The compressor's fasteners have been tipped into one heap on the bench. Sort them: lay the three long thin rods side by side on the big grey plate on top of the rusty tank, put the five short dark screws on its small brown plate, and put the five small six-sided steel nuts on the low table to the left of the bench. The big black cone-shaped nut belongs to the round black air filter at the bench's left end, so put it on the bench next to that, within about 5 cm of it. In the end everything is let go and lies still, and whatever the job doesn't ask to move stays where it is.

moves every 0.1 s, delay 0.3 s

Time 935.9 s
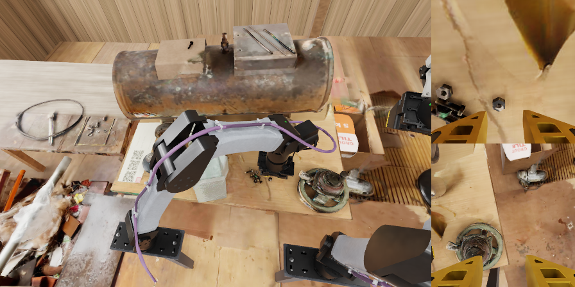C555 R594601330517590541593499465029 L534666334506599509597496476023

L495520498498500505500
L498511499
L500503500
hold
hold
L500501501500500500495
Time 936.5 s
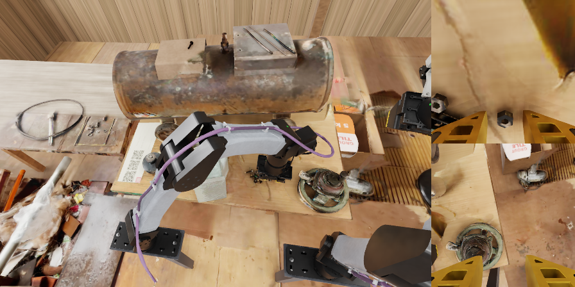C555 R594601330517590541593499465029 L532672334501600506597500477023

L500501501500500500495
L500501500500500500494
L500501500500500500494
L500501500500500500494
L500501500500500500495
L500501500500500500495
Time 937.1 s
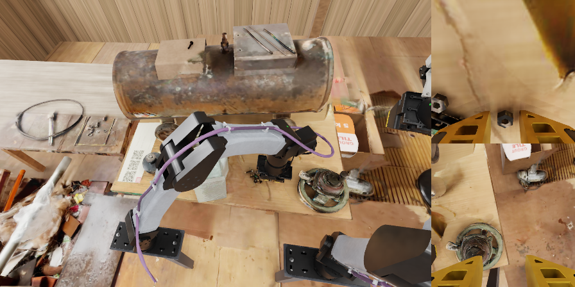C555 R594601330517590541593499465029 L532672334501600507597500477016

L500501500500500500495
L500501500500500500495
L500501500500500500495
L500501500500500500495
L501496501501500498507
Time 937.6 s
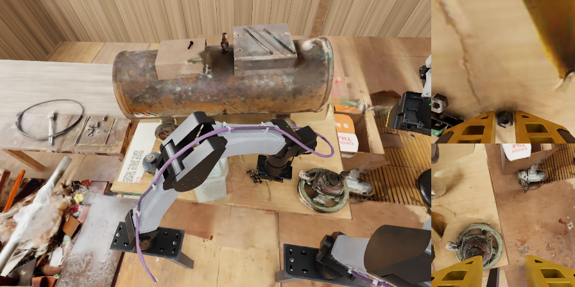C555 R594601330517590541593499465029 L532672334501600507597500477010

L502491502501500497500
L504481502502500495500
L506472503503500493500
L504452501504500492500
L502433500505500490500
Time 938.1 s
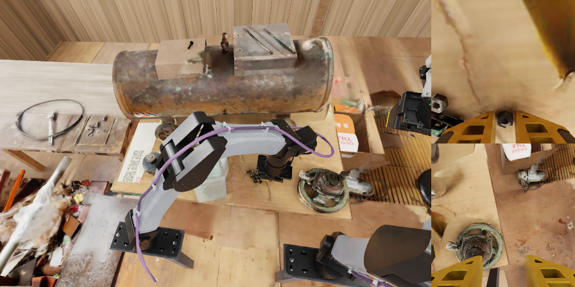C555 R594601330517590541593499465029 L532672334501600507597500477011

L501430499504500491500
L500436499504500492500
L501453499503500494500
L499467498502500496500
L500472499502500496500
L502472499502500495500
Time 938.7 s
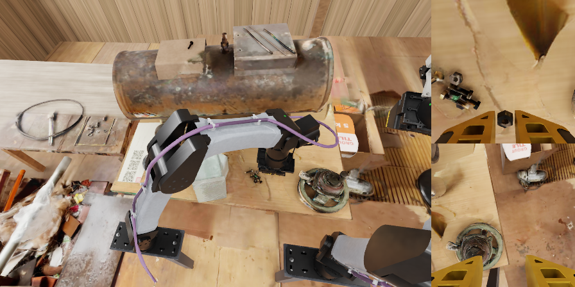C555 R594601330517590541593499465029 L533659334507599509597495476011

L503472500502500495500
L503472500502500495500
L504474500502500495500
L504479500502500496500
L502490500
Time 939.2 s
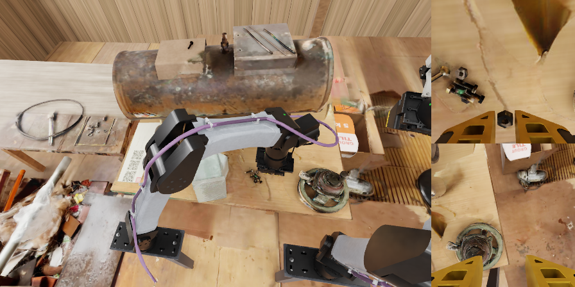C555 R594601330517590541593499465029 L532658333506599509597496477011

hold
L499505500
L499504500
L500504501
L500504501
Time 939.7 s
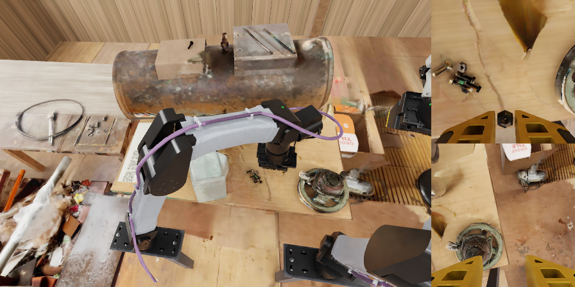C555 R594601330517590541593499465029 L533651333511599511597492476011

L500504501
L500504501
L500504501
L500504500
L500504500
L490494504
L480483507
L465469510
L451455514501502500500
L441446514
L436448510501503500500
L440461505500503502500
L445473502499502503500
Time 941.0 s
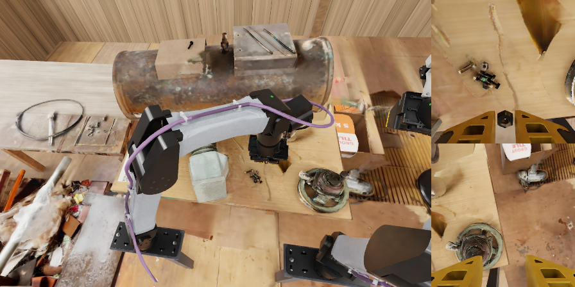C555 R594601330517590541593499465029 L525644337510599512597493478011

L450480500498502503500
L451482501499501502500
L451481501499501501500
L450481500500500501500
L451482499500499500500
